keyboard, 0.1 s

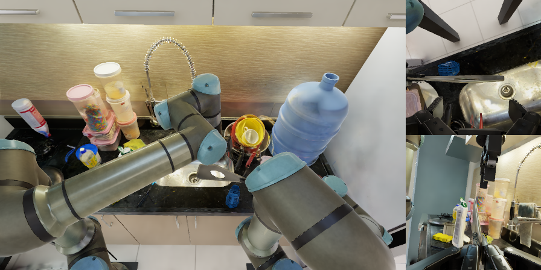R 169 693 392, -93 -3 37, 37 -12 92, 4. L 43 599 456, 10 99 -2, -93 10 35, 88. Camera 928, 1 74 68, 100 -1 0

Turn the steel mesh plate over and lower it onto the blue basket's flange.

R> d8 s3 i10 l4 x4 L> d12 w1 q1 l1
